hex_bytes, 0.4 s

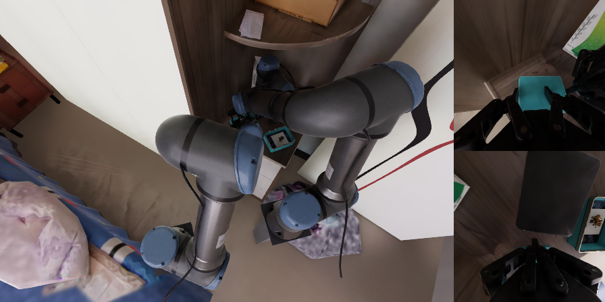R 150 943 615, -1 99 -13, 39 -11 -91, 1. L 55 938 574, -11 78 62, 91 -17 37, 60. Camera 1648, 0 91 42, 100 0 0

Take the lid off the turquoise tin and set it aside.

8087FA856800800800FF27C77EC84980080080051D
